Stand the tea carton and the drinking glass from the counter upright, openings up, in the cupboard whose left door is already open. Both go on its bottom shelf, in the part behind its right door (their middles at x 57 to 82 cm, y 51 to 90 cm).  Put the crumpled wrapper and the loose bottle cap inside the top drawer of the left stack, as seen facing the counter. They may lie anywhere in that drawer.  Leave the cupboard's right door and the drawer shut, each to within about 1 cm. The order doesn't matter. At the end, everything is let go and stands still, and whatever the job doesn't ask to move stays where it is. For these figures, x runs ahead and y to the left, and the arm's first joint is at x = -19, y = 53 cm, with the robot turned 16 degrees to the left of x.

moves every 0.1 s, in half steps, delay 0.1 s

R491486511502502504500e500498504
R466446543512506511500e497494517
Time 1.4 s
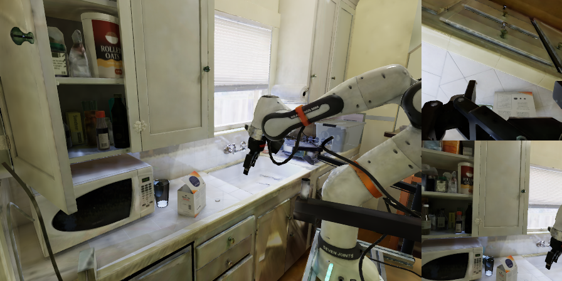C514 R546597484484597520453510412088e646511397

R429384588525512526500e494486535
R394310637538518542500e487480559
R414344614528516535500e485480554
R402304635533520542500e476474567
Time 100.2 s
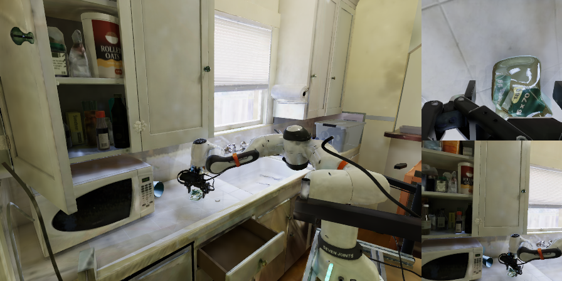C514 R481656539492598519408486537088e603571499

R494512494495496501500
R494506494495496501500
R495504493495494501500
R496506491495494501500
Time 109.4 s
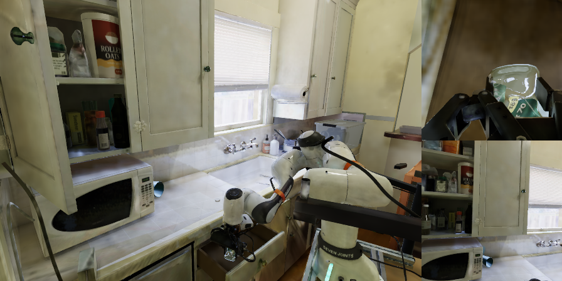C514 R525695469500599515412493547052e627577499

R477538496497498505490
R477534496497498505490
R477528496497498505490
R476522498497498505490
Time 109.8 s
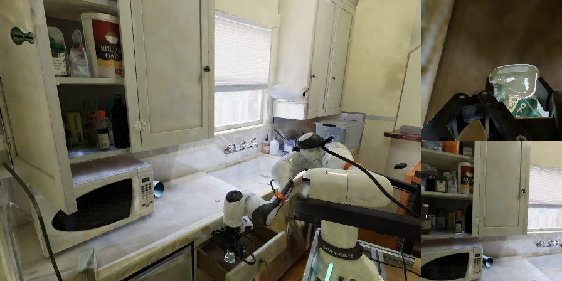C514 R525698469500599514412493547052e627579499

R476518498499498506490
R476518498499496506490
R479518497499496506525
R480516495498498503525
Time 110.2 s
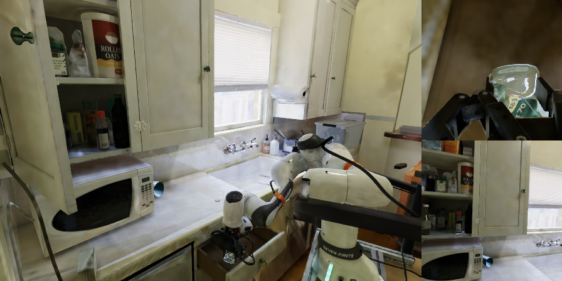C514 R525699470499599515412492547052e626581500

R484512496496498502525
R489506496496500502517
R496502500499500502507
hold
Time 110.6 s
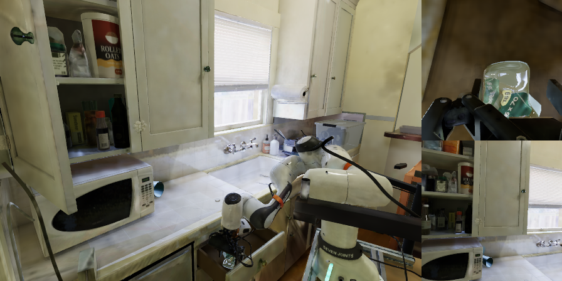C514 R522701469498599513412492546077e625584500

R503496502
R503496502
R503496502
R503496502
R503496502
R503496502
R503496502
R503496502
R503496502
R503496502
R504496500
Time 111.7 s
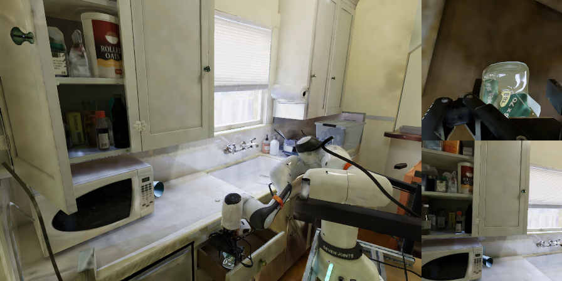C514 R522701469497599513412491546076e625584500

R503496499
R501496498
hold
hold
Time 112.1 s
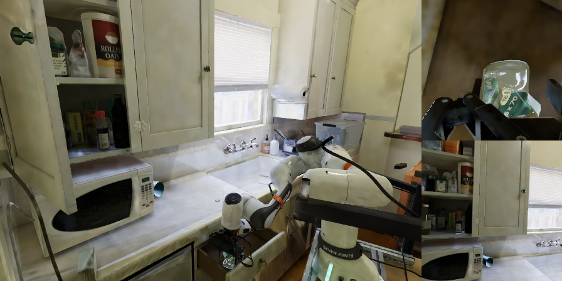C514 R522701469497599514412491546076e625583500

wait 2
R500474500
R500448500
R503412499
R509388501
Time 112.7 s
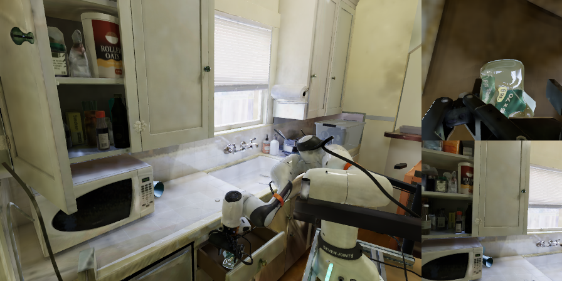C514 R521696469496599513412490547076e627581499

R516366504503498495500
R520354505504496493500
R528348507502492492500e554434478
R535350511502488489500e559440474
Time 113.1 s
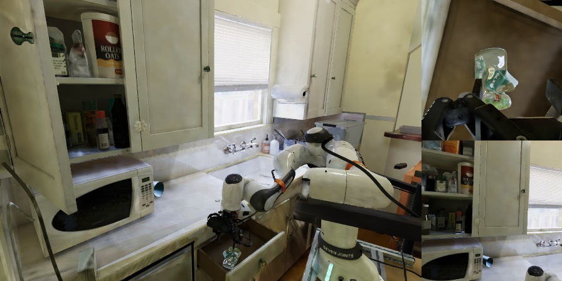C514 R520676468494599512413489548076e632572498

R530382531502488489492
R524412551500488488492
R512444571500490488490
R501462583499490490500
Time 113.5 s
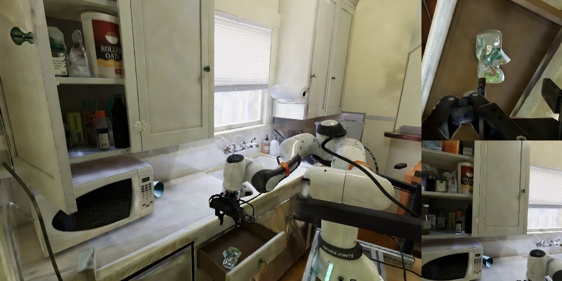C514 R523657473496599513410491544067e639564494

R490470594499490490500
R490478573499492490500
R489480576499492490500
R487480580499492490500
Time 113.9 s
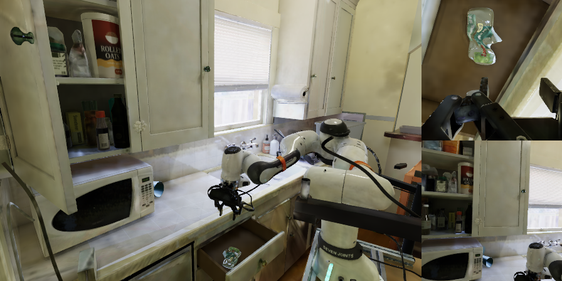C514 R522653484497599513409492541063e641563493

R483478590499492490500
R486482573499494490500
R483482573499494490492
R480484576499494490492
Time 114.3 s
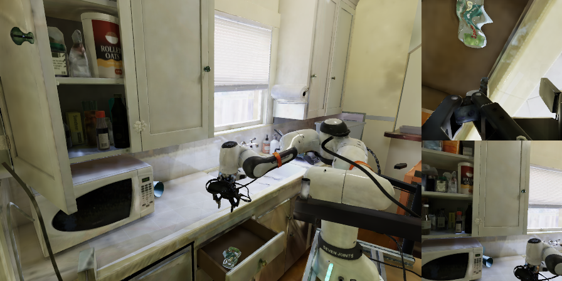C514 R520650496498599513408493539062e641563493

R477482588499492490494
R482486572497494489500
R481486574497494489500
R479488578497494489500
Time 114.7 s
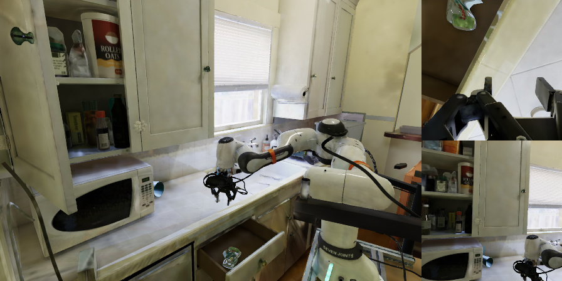C514 R518647508499599514407494537055e638563494

R477488584497494489500
R483492571497494489500
R485494563497494489500
R486498552497494489500
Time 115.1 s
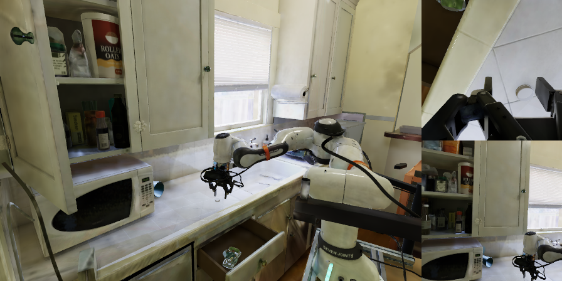C514 R515645519500599515406494535055e635563495

R488502549497496489500
R491504541494496490500
R492506534494496490500
R493508528494496490500
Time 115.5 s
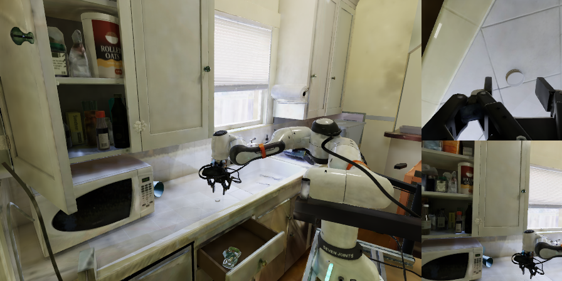C514 R513643527500599516406495533055e632563496

R495508525496496491500
R495508520496496491500
R496508519496498491500
R498508520496498491500
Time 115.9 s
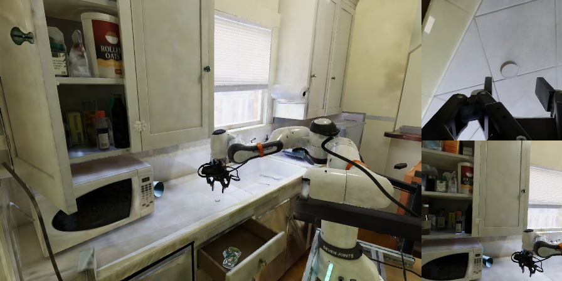C514 R512642530501599516406495533055e630563497

R498510515494498490500
R499512509494498490500
R500512504494498490500
R502512501496498491500
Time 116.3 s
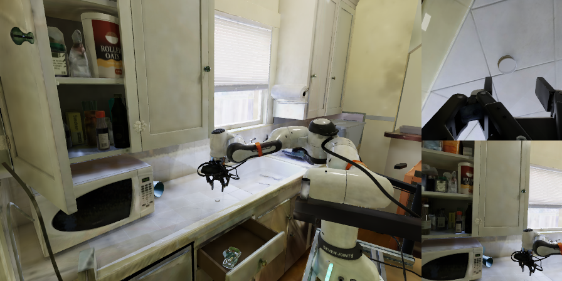C514 R512642532501599516406496533055e629563497

R502512501495498493500
R502512501495498493500
R500510500495498493500
R498506499
